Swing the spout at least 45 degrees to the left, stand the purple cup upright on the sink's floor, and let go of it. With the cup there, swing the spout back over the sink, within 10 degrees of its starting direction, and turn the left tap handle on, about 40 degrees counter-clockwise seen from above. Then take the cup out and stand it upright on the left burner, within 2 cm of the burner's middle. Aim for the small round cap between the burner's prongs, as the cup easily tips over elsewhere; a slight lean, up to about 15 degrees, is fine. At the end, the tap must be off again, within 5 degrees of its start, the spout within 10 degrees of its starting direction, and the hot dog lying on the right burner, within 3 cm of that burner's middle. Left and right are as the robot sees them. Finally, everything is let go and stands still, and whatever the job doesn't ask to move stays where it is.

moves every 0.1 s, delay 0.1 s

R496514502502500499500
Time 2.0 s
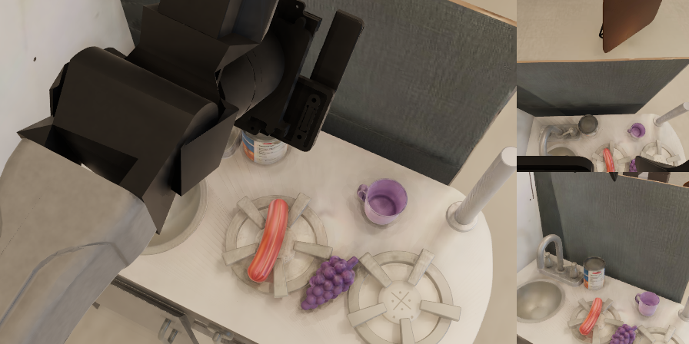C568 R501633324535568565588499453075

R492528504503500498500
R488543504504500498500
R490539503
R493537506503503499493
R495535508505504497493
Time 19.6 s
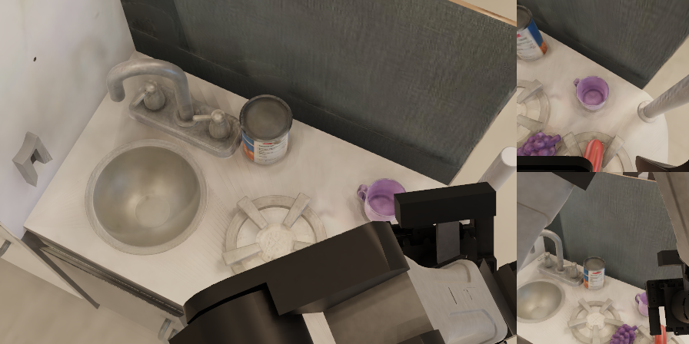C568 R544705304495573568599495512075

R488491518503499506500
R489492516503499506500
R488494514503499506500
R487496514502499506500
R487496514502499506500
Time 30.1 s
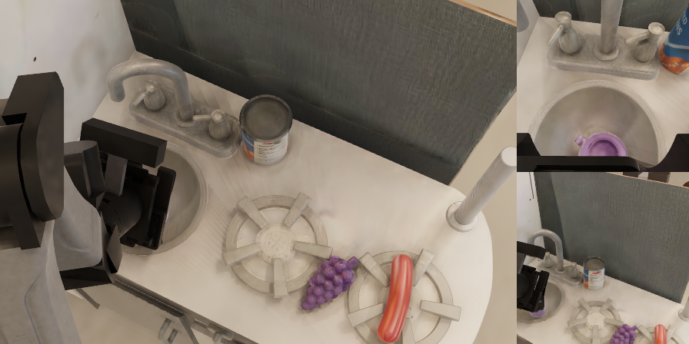C568 R462724327526574562594495466047

R499499513508502501500
R499499512507502501500
R499500510506501501500
R499502508506501501500
R499502507505501501500
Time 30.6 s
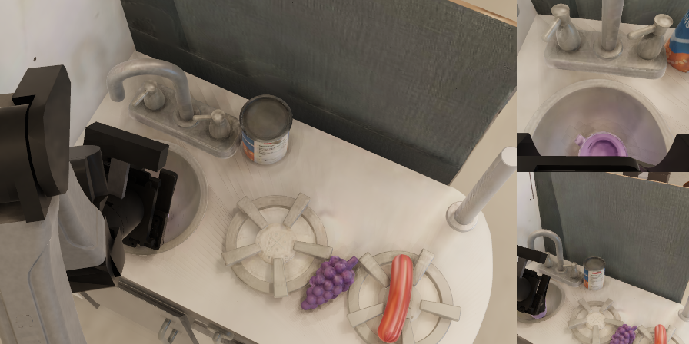C568 R462727329526573564594496465047

R499499507505501501500
R499498505503501501500
R499498502
R499498501
R499498500
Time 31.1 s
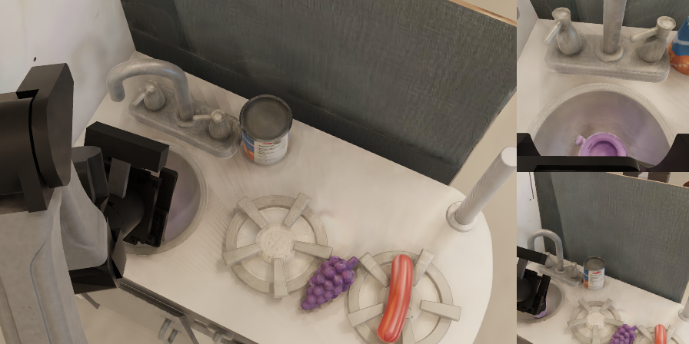C568 R462728331526570566594497465047

R499498500
hold
hold
hold
hold
hold
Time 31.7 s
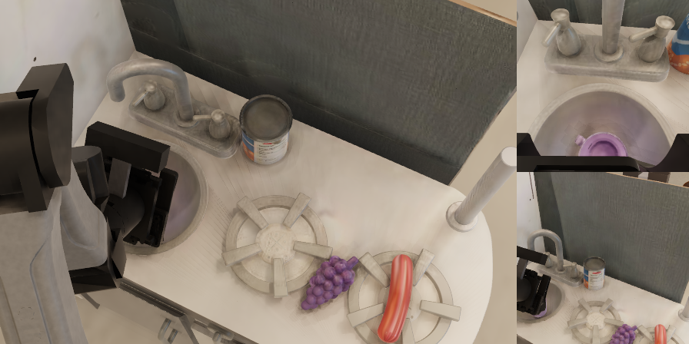C568 R461728331526570566593498464047

hold
hold
hold
hold
hold
R500499501501500500524
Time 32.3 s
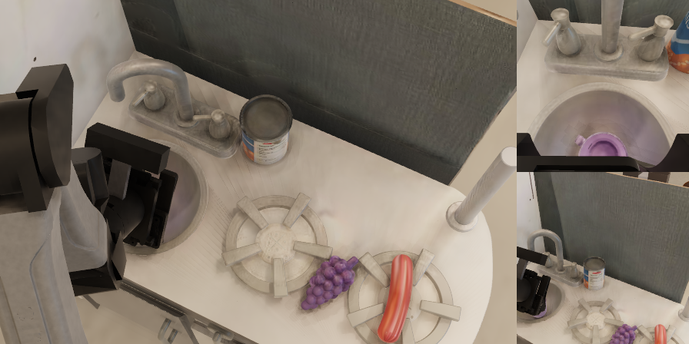C568 R461728330526570566593499464047

R501499501501500500524
R500499501501500500516
hold
hold
hold
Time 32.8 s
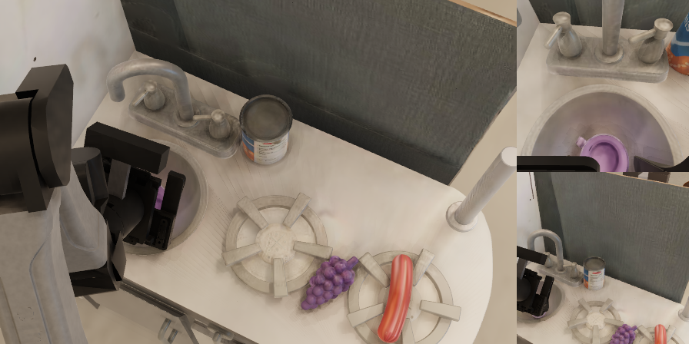C568 R461728331526569567593499464071

hold
R497488490
R492475480
R489460490504499499500
R490453504508499497500
R493454528513498495500
R497458536515497492500
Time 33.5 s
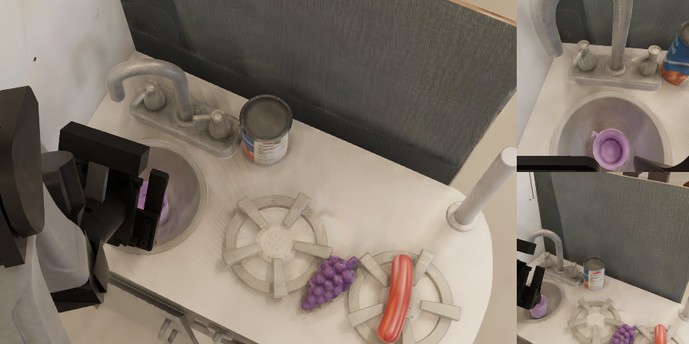C568 R457715330525563574594502467071

R501463543516496490500
R500458555520495489500
R502463557518496492500
R504474549512497494500
R508489534504498495500
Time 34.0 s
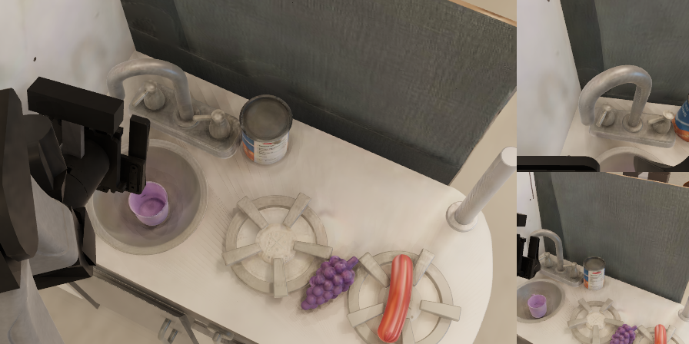C568 R455701347525544586596502471071

R508499519500498496500
R507504513498498497500
R504507512497497497500
R503506514497497498500
R503505514497497498500
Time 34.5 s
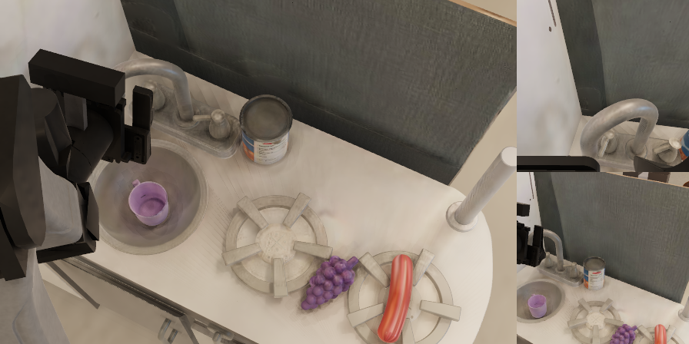C568 R457698354528539588595501470071

R503506512496497498500
R503509510495496498500
R503512508494496498500
R503513505493496498500
R501513503493496498500
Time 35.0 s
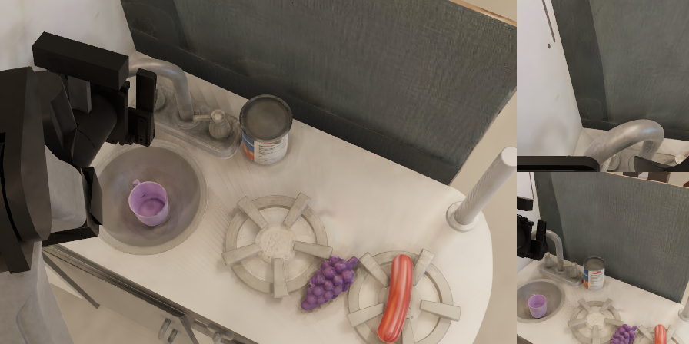C568 R458697359528536589595502469071

R500513501493496498500
R500513500494497498500
R500513500494497499500
R500512500494497499500
R500509500495497499500
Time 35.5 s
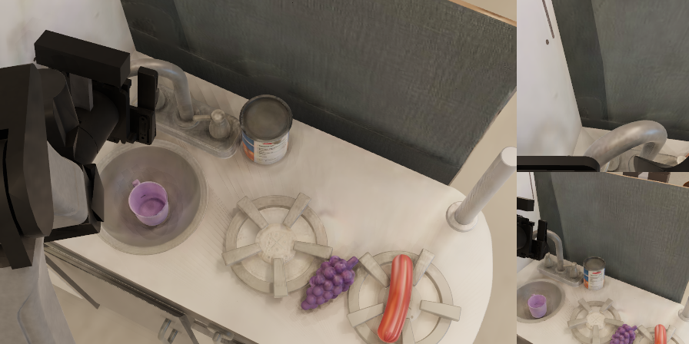C568 R458698360527538589595501470071

R501506499496498499500
R500504499
R500503499
hold
hold
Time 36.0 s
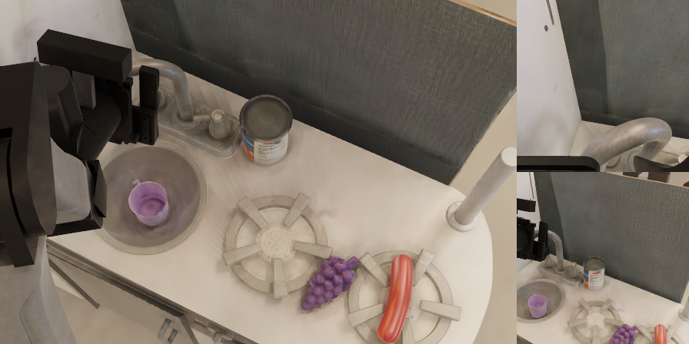C568 R459700359525541587596499473071

hold
R500498501
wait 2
R506499497501501500500
R513499493
R516498487503503500500
R516498480504504499500
R514496476505505498500
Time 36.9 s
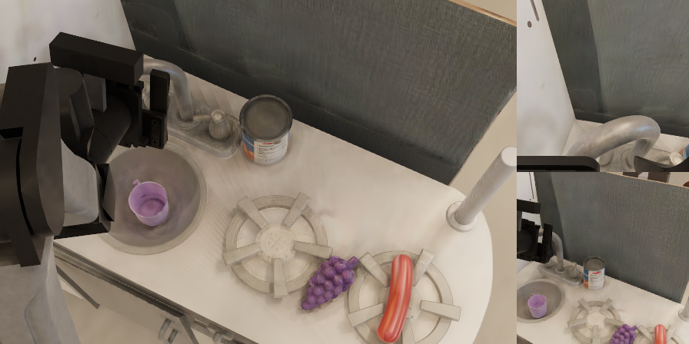C568 R461701358526542587596499472071

R518495473505507498500
R522494472506509497500
R524492474507510497500
R523490480506510497500
R523490484506510497500
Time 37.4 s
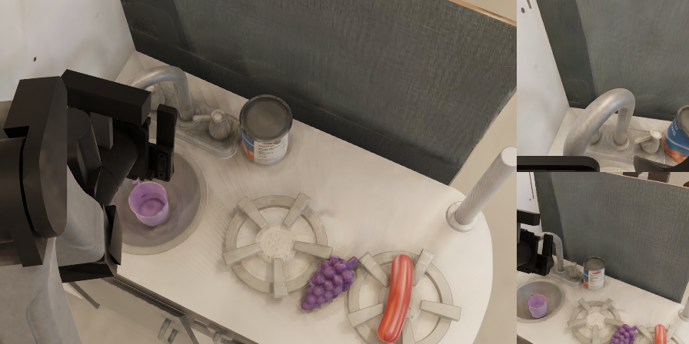C568 R464702348527540587595500470071

R523490486506509497500
R521489487507508497500
R518489490506507497500
R515489492506506497500
R513489493506506498500
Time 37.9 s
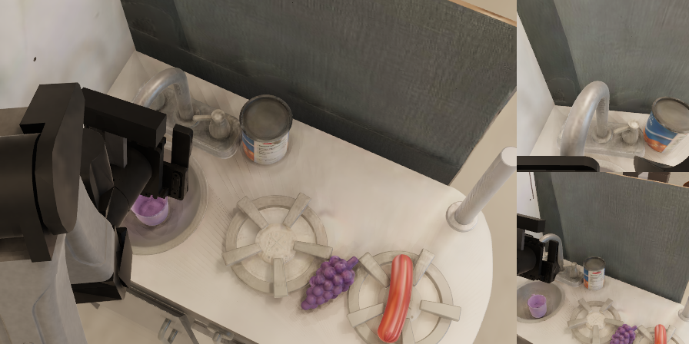C568 R469702344533539586594499465071

R514490491506506498500
R514490491506506498500
R513490492505506498500
R510490495505505498500
R508490496505504498500
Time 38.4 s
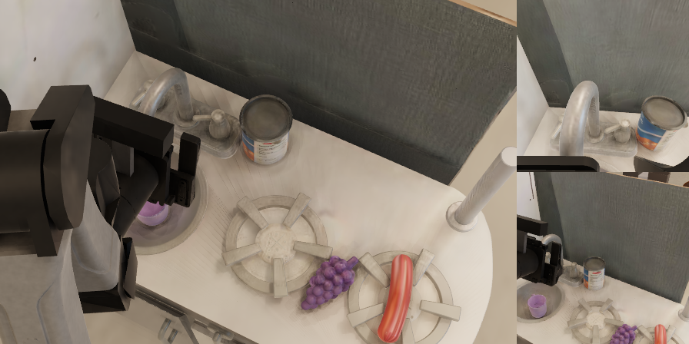C568 R472702342535537586593499463071

R507491496504504498500
R507492496504504498500
R507492496503504498500
R505493497503503499500
R504494499502502499500
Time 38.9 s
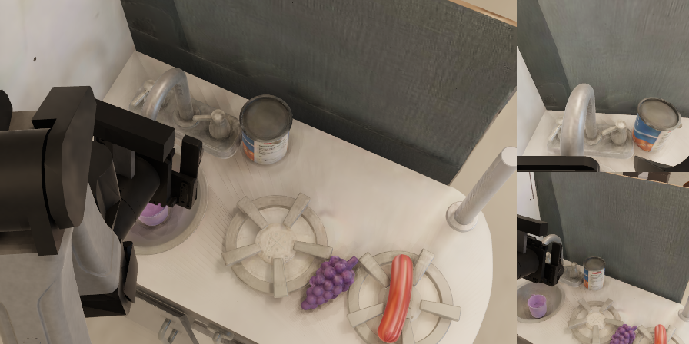C568 R473701341537535586592499461071

R502495500
R501496501
R501497501
R500498501
R500498501
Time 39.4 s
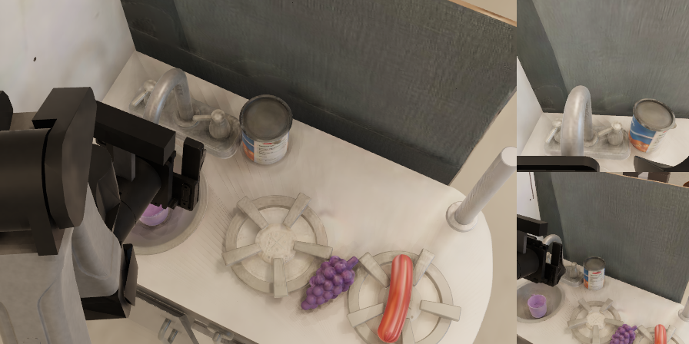C568 R474700341539533586591499459071

R499498501
R499498501
R499498501
R499498501
R499498501
hold
hold
hold
R499502499
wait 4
R486503496
R472505492
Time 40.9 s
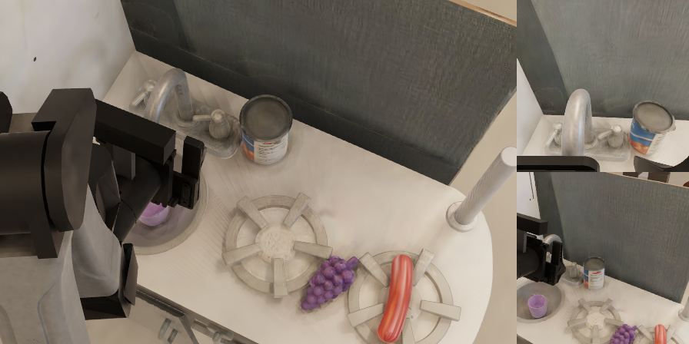C568 R474699341539533586591499459071

R462508487499500501500
R459510484499502502500
R474510485499505503500
R483514491499506502485
R489519497499506501485
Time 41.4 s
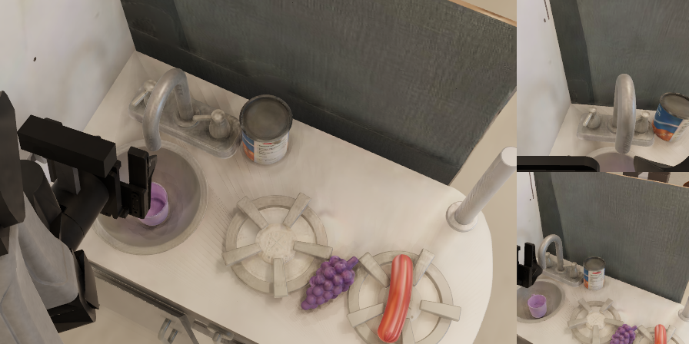C568 R458699338534531589594499465065

R491523506499506499483
R489521517501504499490
R494516527503505499490
R501514532503505498500
R506514531501505496493
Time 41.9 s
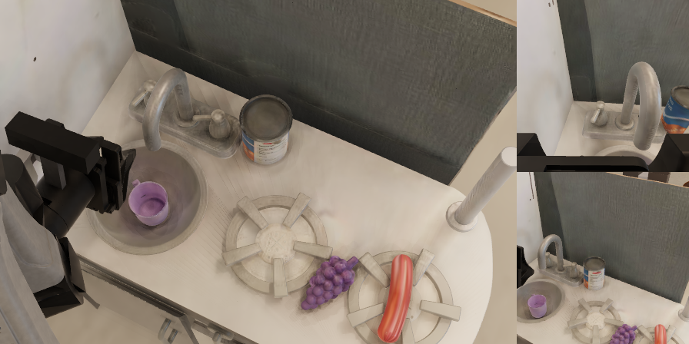C568 R454705343538530588592498461038

R509515526499504495500
R512516519497504495500
R511517513496503495500
R509517510496502495500
R508517507496501495500
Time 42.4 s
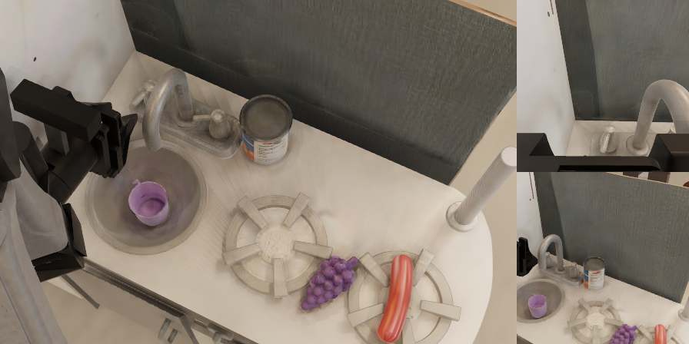C568 R456705354542524588590498457034

R506516505496500496500
R506514505497500497500
R504512507
R503511509
R502511510499499499500
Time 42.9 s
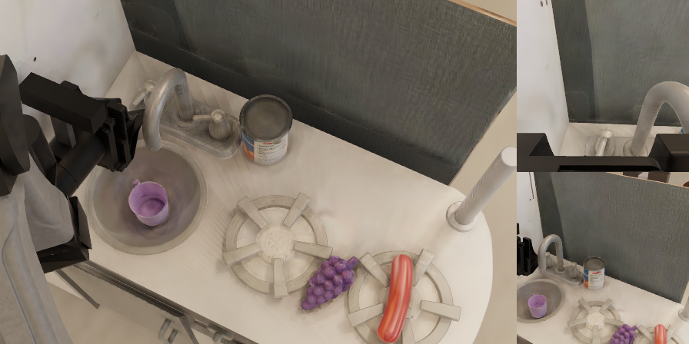C568 R458707357544523587589495456034

R501512508
R500513504
R499512502498498499500
R498511502
R498511502
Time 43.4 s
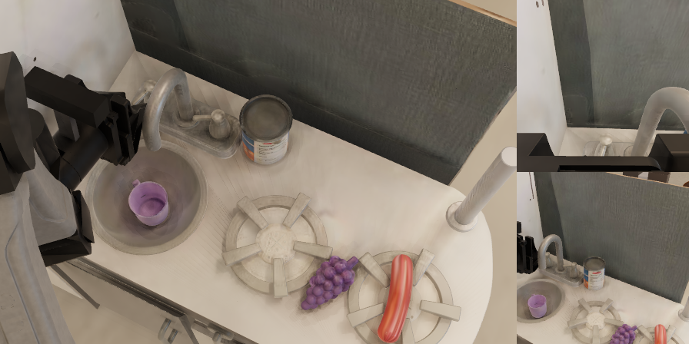C568 R459707359545522586589494455034

R498510503
R498507502
R498503502
R499500502
R499499502
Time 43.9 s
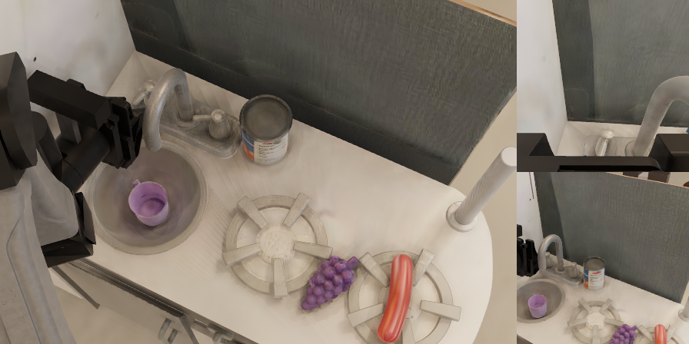C568 R459710359544524587590493456034

hold
hold
hold
hold
R500500500500500500483
R500500500500500500483
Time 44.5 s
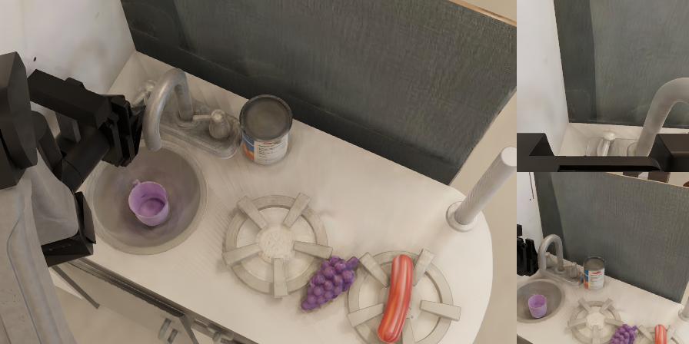C568 R458710359544523587590493457029

R500500500500500500494
R500500499500500500507
hold
hold
hold
